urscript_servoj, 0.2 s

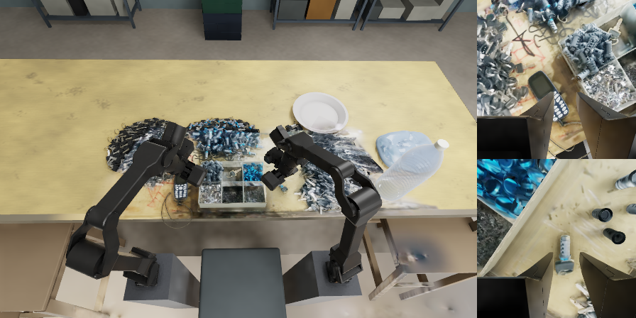R joints 25 110 80 -57 -2 -13, 326 -151 54, 3 5 -100, 62 -78 -2, 26. L joints -21 82 70 -55 -1 9, 309 197 164, 38 -13 -92, -48 -87 -8, 22. Camera -121 38 908, 53 -3 -85, -2 -100 2
servoj([0.4350, 1.9119, 1.3976, -1.0035, -0.0314, -0.2335]) # right
rq_move(177) # right
servoj([-0.3590, 1.4233, 1.2185, -0.9537, -0.0117, 0.1625]) # left
rq_move(189) # left

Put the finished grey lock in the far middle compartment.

servoj([0.4323, 1.8928, 1.3606, -0.9771, -0.0297, -0.2582]) # right
rq_move(173) # right
rq_move(188) # left
